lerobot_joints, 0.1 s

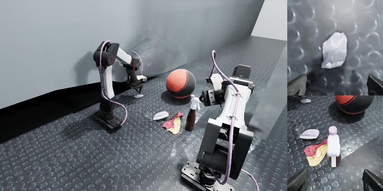R joints 8 51 57 -54 -34 -32, 215 -180 278, 47 64 -61, 81 -58 1, 63. L joints 12 93 56 -40 7 27, 317 359 73, 24 -7 -97, -27 -96 0, 71. Camera -457 -352 691, 65 54 -54, 64 -77 0
{"right_j1.pos": 8.4, "right_j2.pos": 50.7, "right_j3.pos": 56.9, "right_j4.pos": -53.8, "right_j5.pos": -34.5, "right_j6.pos": -32.1, "right_grip.pos": 70, "left_j1.pos": 12.2, "left_j2.pos": 92.9, "left_j3.pos": 56.0, "left_j4.pos": -40.0, "left_j5.pos": 7.0, "left_j6.pos": 27.1, "left_grip.pos": 79}

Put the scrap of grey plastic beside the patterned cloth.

{"right_j1.pos": 8.4, "right_j2.pos": 50.7, "right_j3.pos": 56.9, "right_j4.pos": -53.8, "right_j5.pos": -34.5, "right_j6.pos": -32.1, "right_grip.pos": 70, "left_j1.pos": 11.3, "left_j2.pos": 100.6, "left_j3.pos": 56.6, "left_j4.pos": -33.1, "left_j5.pos": 6.7, "left_j6.pos": 29.4, "left_grip.pos": 79}
